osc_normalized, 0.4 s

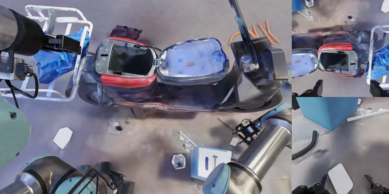R 469 -468 43, -41 51 -76, 80 59 -4, 70. L 366 334 1048, 49 -1 -87, 1 100 -1, 87. Camera 93 28 1397, 41 16 -90, 17 -98 -9

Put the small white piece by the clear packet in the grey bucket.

[0.007, -0.016, -0.011, 0.033, 0.004, 0.168, -0.59, 0.000, 0.000, 0.000, 0.000, 0.000, 0.000, -1.00]
